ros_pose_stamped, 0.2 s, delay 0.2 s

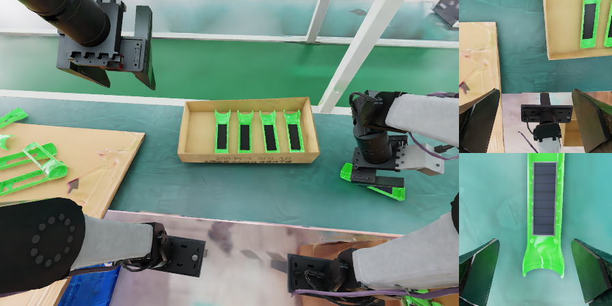R 279 -319 47, -12 -62 -77, -96 28 -8, 86. L 277 258 312, 44 1 -90, 3 -100 0, 87. Camera 23 28 549, 46 8 -88, 13 -99 -2
right_pose: {position: {x: 0.2787, y: -0.3190, z: 0.0465}, orientation: {x: 0.553, y: -0.762, z: 0.231, w: 0.246}}
right_gripper: {position: 0.0855}
left_pose: {position: {x: 0.2770, y: 0.2584, z: 0.3117}, orientation: {x: -0.974, y: -0.012, z: -0.228, w: 0.004}}
left_gripper: {position: 0.0870}

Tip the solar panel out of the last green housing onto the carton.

right_pose: {position: {x: 0.2714, y: -0.3176, z: 0.0283}, orientation: {x: 0.563, y: -0.754, z: 0.206, w: 0.269}}
right_gripper: {position: 0.0854}
left_pose: {position: {x: 0.2769, y: 0.2583, z: 0.3118}, orientation: {x: -0.974, y: -0.012, z: -0.228, w: 0.004}}
